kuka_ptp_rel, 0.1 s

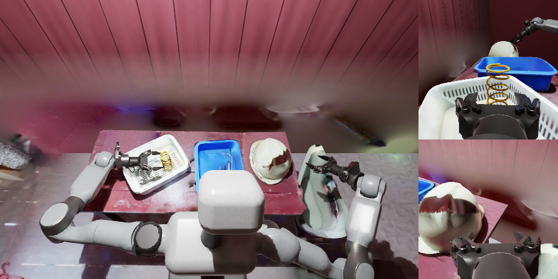R joints 68 -26 -80 88 37 -32 -70, 418 -561 124, 70 41 -58, 50 -86 0, 89. L joints 152 8 -102 -89 -72 -16 67, 429 251 98, 18 -95 -26, -98 -18 0, 84. Camera -130 24 1178, 54 -2 -84, -1 -100 2

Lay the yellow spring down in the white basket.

L: PTP_REL {A1 0.01, A2 0.32, A3 0.00, A4 -0.60, A5 0.37, A6 0.67, A7 -0.77}
L: GRIP(44.4)
